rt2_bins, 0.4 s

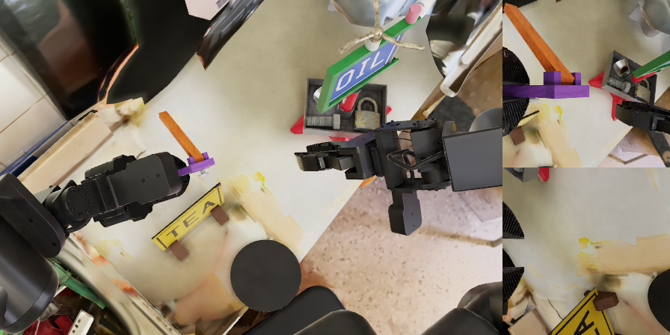R 341 -252 166, 56 38 -73, -2 90 45, 26. L 404 -36 287, 9 -62 -78, -92 25 -30, 10. Camera 146 6 1040, 25 -18 -95, -57 -82 0

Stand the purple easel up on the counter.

0 56 135 111 138 130 139 183 128 128 128 128 128 128 255
